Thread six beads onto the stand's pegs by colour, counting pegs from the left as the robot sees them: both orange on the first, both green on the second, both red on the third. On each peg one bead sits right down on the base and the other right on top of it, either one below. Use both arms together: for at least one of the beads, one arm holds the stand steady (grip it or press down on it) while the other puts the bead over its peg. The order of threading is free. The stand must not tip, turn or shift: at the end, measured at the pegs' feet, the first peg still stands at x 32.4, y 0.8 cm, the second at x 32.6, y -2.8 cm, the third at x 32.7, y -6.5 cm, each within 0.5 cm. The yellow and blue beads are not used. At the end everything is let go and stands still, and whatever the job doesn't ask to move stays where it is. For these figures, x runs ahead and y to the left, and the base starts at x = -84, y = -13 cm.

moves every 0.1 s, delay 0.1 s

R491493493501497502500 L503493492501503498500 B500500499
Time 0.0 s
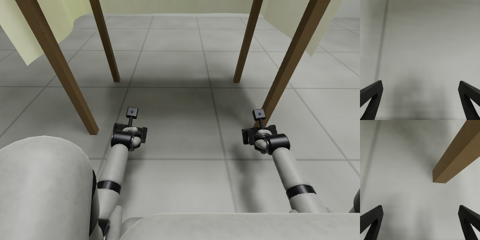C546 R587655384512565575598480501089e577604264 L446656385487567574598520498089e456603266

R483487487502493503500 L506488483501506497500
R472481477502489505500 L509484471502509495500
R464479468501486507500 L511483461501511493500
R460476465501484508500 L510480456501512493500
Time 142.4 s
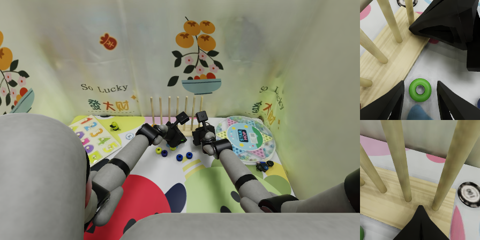C546 R521663390469554579593500536000e555602275 L506662376560571538553501415037e454593278

R499494503 L499509500
R499493504 L498505501
R499493504 L499502501
R499493504 L498501501
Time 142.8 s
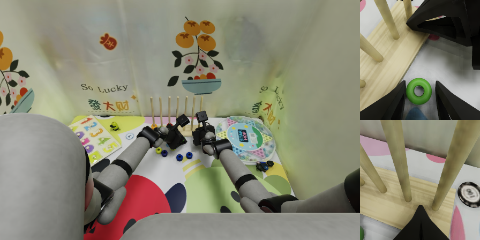C546 R521663390469554579593500536000e555602275 L506666376560571537553500415034e456593279

R499492504 L498500502500499500495
R499492504 L498500501500499501495
R499493504 L498499501500500500492
R499494503 L499499500500500500492
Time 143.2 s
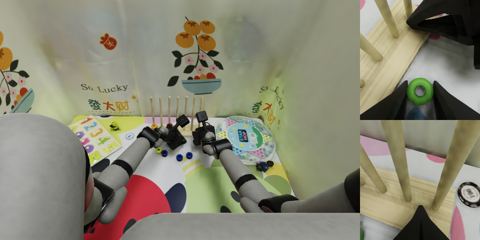C546 R521663390469554579593500536000e555602275 L506666376560571537553500415028e456593279

R499493504 L498499501500500500492
R499493504 L498499500500499500495
R498492504 L498499501500499500495
R498492504 L498489500499500500506
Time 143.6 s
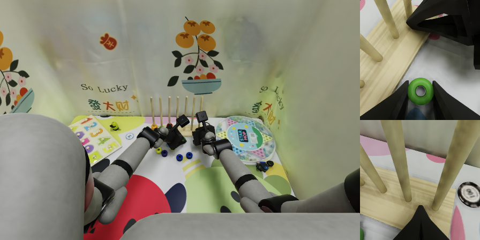C546 R521663390469554579593500536000e555602275 L506666376560571537553500415027e455593279

R499492504 L498478500
R499493504 L498473501
R499493504 L498478498
R499492504 L498488498
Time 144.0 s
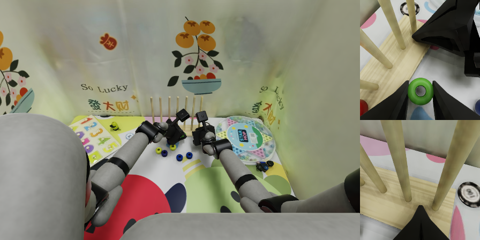C546 R521663390469554579593500536000e555602275 L506657377560571538553501415027e453593278

R498492504 L499496498
R499494503 L500500497
R499493504 L500501497
R499493504 L500501497
R499493504 L500501497
R498492504 L500501497
R498492504 L500501497
R499493504 L500500498
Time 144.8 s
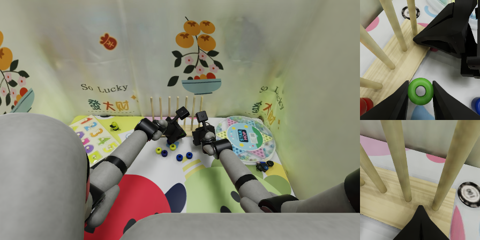C546 R521663390469554579593500536000e555602275 L505656377559571538553501415027e451592278

R499493504
R499492504
R498492504
R499493504
R499493504
R498492504
R498492504
R499493504
R499493504 L496489502500496501500
R499492504 L492479503500492500500
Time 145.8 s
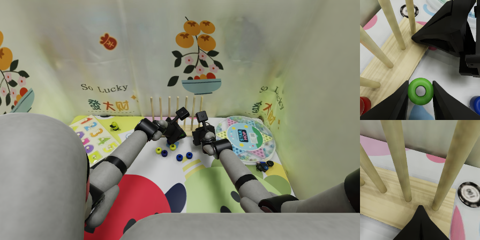C546 R521663390469554579593500536000e555602275 L505655376559572537554499416027e451592277

R498492504 L489470506502488500500
R499493504 L484471504500486500500
R499493504 L484476504500488500500
R498492504 L485474505500488501500
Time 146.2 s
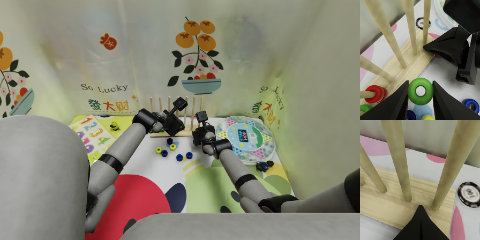C546 R521663390469554579593500536000e555602275 L502641379553571547566501425027e448593275

R498492504 L485472504500486501500
R499493504 L486471505501487500500
R499493504 L486471505500487499500
R498492504 L487470505500486499500
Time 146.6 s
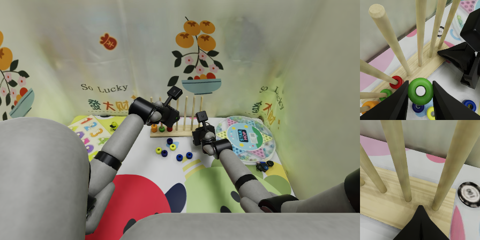C546 R521663390469554579593500536000e555602275 L496630380542572555579501438027e449594274

R498492504 L488470506501487500500
R499493504 L489470505500487499500
R499493504 L487469505500487499500
R498492504 L487469506501488499500
